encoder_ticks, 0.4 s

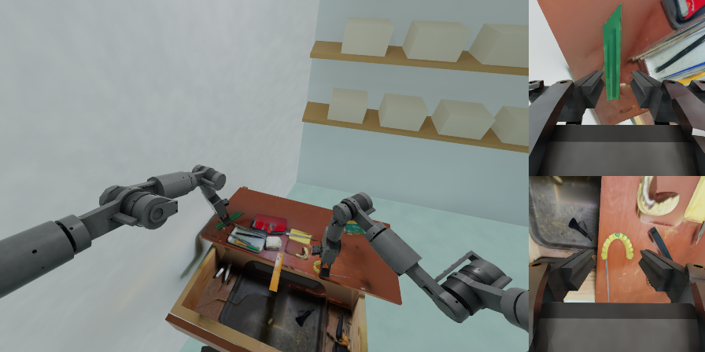R joints 126 -88 -103 -61 17 92 -50, 506 -224 217, 0 0 -100, 98 -19 0, 64. L joints 16 103 -105 10 10 51 19, 717 187 228, 13 -11 -99, -76 -64 -3, 39. Torso joints 71. Base. Camera 108 1 1105, 71 0 -70, -1 -100 -1
3479,1048,875,1354,2236,3090,1479,64,2232,3223,854,2156,2163,2630,2269,39,71,0,0,2048

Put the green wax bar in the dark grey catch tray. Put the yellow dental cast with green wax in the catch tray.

3479,1048,875,1346,2236,3100,1481,65,2229,3219,831,2158,2185,2632,2270,41,65,0,0,2048
